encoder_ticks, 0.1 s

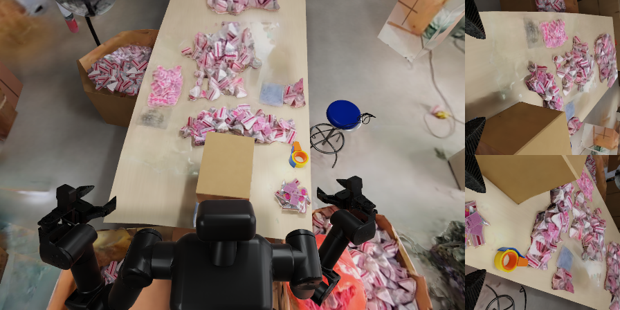R joints 8 -9 -45 -130 27 50 88, 371 -436 402, 73 33 -59, 39 -92 -2, 95. L joints 23 26 72 -151 -4 75 -96, 269 443 544, 75 -31 -58, -39 -92 -1, 95. Camera -96 -17 1546, 46 -1 -89, 1 -100 1
2137,1943,1537,567,2354,2617,3053,95,2310,2343,2869,326,2004,2896,959,95

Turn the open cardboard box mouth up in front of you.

2137,1943,1536,567,2354,2617,3053,95,2302,2341,2855,343,2020,2892,971,95
